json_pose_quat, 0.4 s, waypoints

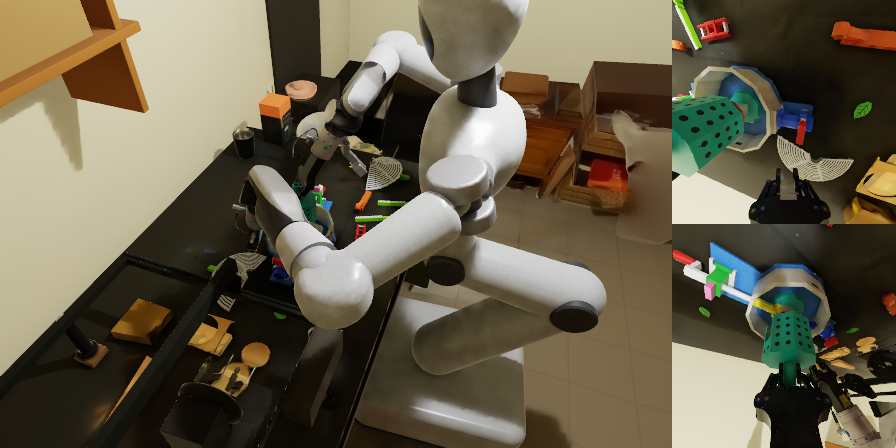R 421 10 192, 43 26 -86, -52 85 0, 22. L 490 163 119, 28 -24 -93, -9 96 -27, 22. Camera 44 879 976, 21 -69 -69, -96 -29 0
{"right": {"position": [0.421, 0.010, 0.192], "rotation": [0.251, -0.260, 0.930, 0.072], "gripper": 0.022}, "left": {"position": [0.490, 0.163, 0.119], "rotation": [0.136, -0.063, 0.980, -0.131], "gripper": 0.022}}

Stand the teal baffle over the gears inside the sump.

{"right": {"position": [0.420, 0.009, 0.166], "rotation": [0.250, -0.259, 0.930, 0.071], "gripper": 0.000}, "left": {"gripper": 0.024}}
